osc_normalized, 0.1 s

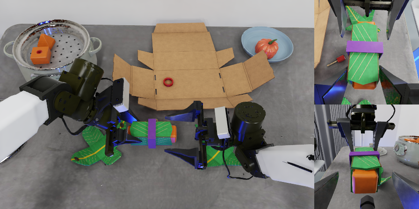R 292 -29 150, 5 100 -6, 100 -5 0, 84. L 293 48 159, 2 -69 -72, -100 -3 -1, 43. Camera 1 9 689, 57 -1 -82, -1 -100 1

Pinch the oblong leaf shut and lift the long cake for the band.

[0.005, -0.059, 0.004, -0.013, -0.028, -0.004, -0.72, 0.000, 0.000, 0.000, 0.000, 0.000, 0.000, 1.00]
